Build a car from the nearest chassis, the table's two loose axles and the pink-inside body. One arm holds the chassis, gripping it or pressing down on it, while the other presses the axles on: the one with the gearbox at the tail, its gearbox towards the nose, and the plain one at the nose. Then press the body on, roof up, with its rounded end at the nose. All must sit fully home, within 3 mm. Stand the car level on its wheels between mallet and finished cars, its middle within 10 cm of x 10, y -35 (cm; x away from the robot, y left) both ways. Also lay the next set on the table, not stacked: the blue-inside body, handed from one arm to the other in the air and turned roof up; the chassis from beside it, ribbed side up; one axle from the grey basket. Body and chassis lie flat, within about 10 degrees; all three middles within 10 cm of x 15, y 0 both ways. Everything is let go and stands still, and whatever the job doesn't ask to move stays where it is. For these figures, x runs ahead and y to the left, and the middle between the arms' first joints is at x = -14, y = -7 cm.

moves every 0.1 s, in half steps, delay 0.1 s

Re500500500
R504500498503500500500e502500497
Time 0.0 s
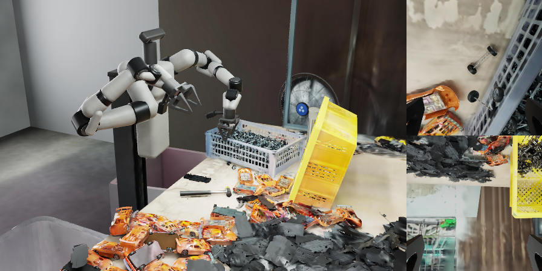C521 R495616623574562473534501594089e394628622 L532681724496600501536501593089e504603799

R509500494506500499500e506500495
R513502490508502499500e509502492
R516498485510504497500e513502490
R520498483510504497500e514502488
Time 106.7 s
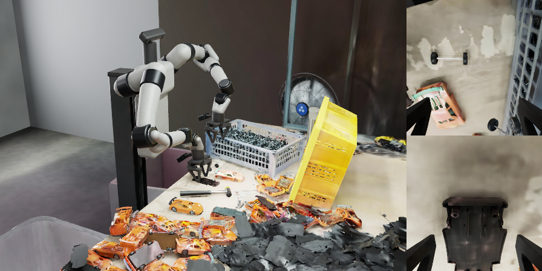C521 R501718689515598491550500586069e449639618 L520686729500600501565500576077e502594798

R502444497
R497444490
R493436482
R491426478e509428472
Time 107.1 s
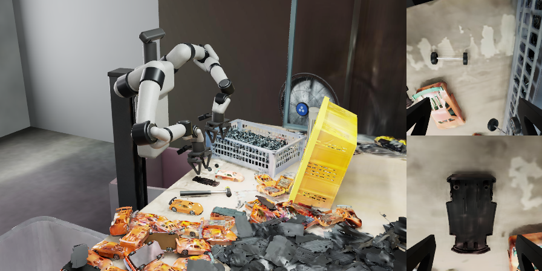C521 R501707689516598492550499587069e449634615 L520686729500600501565500576077e502594798

R492440477e514424475
R502452477
R505474486
R500492497
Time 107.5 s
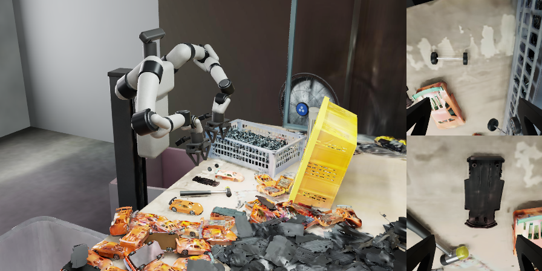C521 R500696686516598491550500587069e451624611 L520686729500600501565500576077e502594798

hold
Re506492499
Re506492499
hold
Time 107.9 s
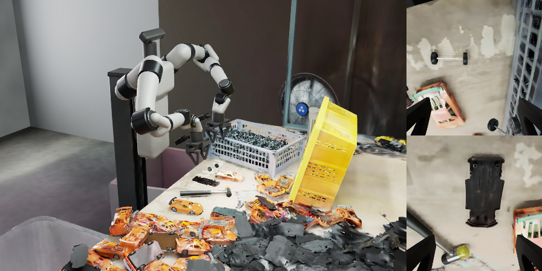C521 R500695686515598491550500587069e451623611 L520686729500600501565500576077e502594798

hold
hold
hold
hold
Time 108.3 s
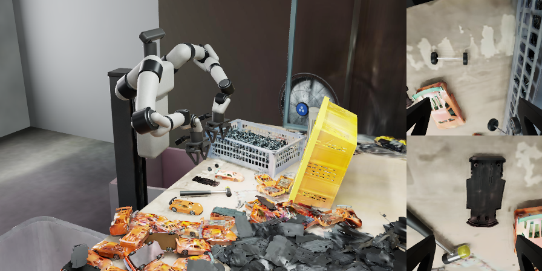C521 R500696685515598491550500587069e451622611 L520686729500600501565500576077e502594798

hold
hold
hold
hold
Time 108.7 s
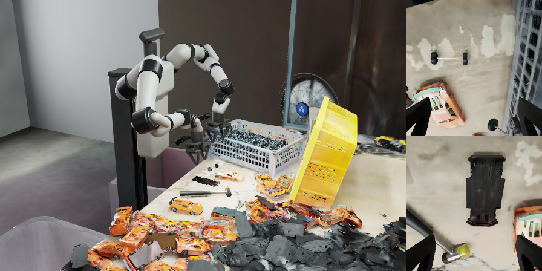C521 R500695685515598491550500587069e451622611 L520686729500600501565500576077e502594798

done
